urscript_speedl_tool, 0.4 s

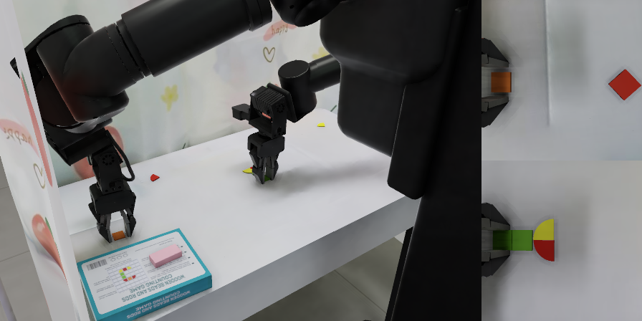R 63 661 1017, 0 100 0, 82 0 58, 24. L -273 659 787, 0 100 0, 89 0 45, 35. Camera 674, 0 52 86, 100 0 0

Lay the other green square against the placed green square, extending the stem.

speedl(in_tool([0.000, 0.000, 0.000, 0.00, 0.00, -0.02]), a=5) # right
rq_move(167) # right
speedl(in_tool([0.000, 0.000, 0.001, 0.00, 0.01, 0.00]), a=5) # left
rq_move(209) # left
